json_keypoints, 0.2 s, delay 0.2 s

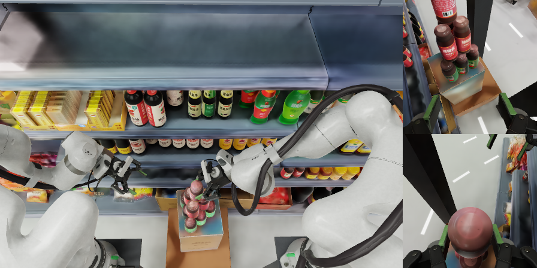R 276 21 -57, -19 75 -64, 97 24 -1, 57. L 315 257 -94, -29 -70 -65, -92 38 0, 80. Camera -119 24 1025, 52 -2 -85, -1 -100 2
{"right": {"points": [298.4, -68.8, 19.1, 238.6, 11.7, -57.2, 313.0, 30.0, -57.7]}, "left": {"points": [349.5, 340.8, -15.9, 268.8, 275.9, -94.4, 361.1, 237.9, -94.5]}}

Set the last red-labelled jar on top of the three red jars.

{"right": {"points": [301.3, -63.7, 11.4, 248.6, 18.2, -64.8, 306.8, 32.9, -65.6]}, "left": {"points": [349.6, 340.8, -15.8, 268.7, 276.0, -94.4, 361.4, 237.7, -94.3]}}
